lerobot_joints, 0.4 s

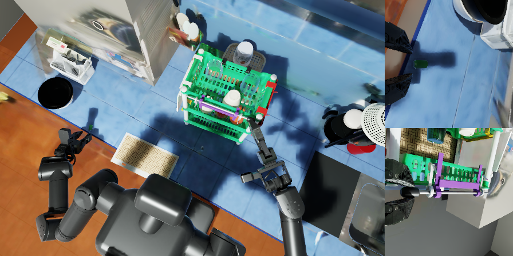R joints -2 -70 5 -122 30 -18 -10, 487 -152 490, 62 76 17, -25 -2 97, 20. L joints 48 13 52 -112 29 35 -24, 166 613 51, 66 23 -72, 33 -94 0, 38. Camera 124 -81 1435, 24 12 -96, 46 -89 0
{"right_j1.pos": -1.8, "right_j2.pos": -69.5, "right_j3.pos": 4.6, "right_j4.pos": -121.5, "right_j5.pos": 30.3, "right_j6.pos": -18.1, "right_j7.pos": -9.9, "right_grip.pos": 21, "left_j1.pos": 48.1, "left_j2.pos": 13.0, "left_j3.pos": 52.2, "left_j4.pos": -111.9, "left_j5.pos": 28.6, "left_j6.pos": 34.6, "left_j7.pos": -24.1, "left_grip.pos": 40}

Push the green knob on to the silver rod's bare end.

{"right_j1.pos": -1.8, "right_j2.pos": -69.5, "right_j3.pos": 4.6, "right_j4.pos": -121.5, "right_j5.pos": 30.3, "right_j6.pos": -18.1, "right_j7.pos": -9.9, "right_grip.pos": 0, "left_j1.pos": 43.5, "left_j2.pos": 18.0, "left_j3.pos": 47.3, "left_j4.pos": -103.7, "left_j5.pos": 29.3, "left_j6.pos": 31.5, "left_j7.pos": -21.7, "left_grip.pos": 41}
